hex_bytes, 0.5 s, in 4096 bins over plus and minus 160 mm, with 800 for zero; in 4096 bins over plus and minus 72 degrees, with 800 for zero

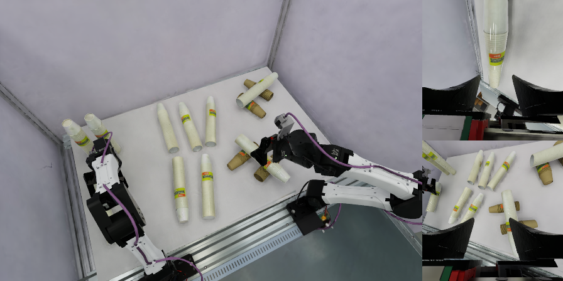R 179 780 433, -63 45 64, 77 28 57, 85. L -403 917 295, -46 87 -19, 74 49 46, 80. Camera 1002, 0 86 51, 100 0 0

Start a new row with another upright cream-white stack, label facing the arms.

8008008008008008000008107FB8058018037FD106
